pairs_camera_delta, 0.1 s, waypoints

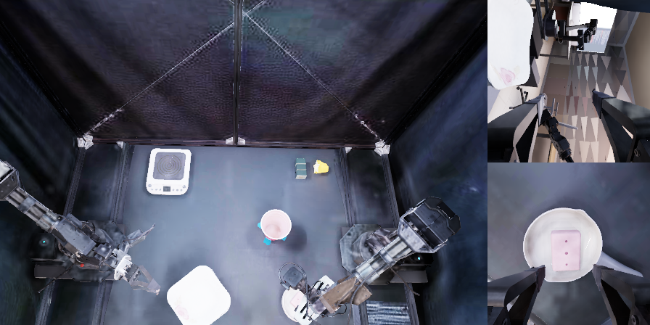R 196 430 1083, -10 37 92, 68 -66 33, 53. L -238 340 949, 88 47 -2, 21 -43 -88, 50. Camera 1243, 3 -43 -90

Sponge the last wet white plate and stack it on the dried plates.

R: position x=-2 y=-9 z=-25 rotation rx=-0.5 ry=-0.3 rz=-0.2 grip=+1 | L: position x=-1 y=-1 z=+0 rotation rx=+0.4 ry=-0.1 rz=-0.1 grip=-1
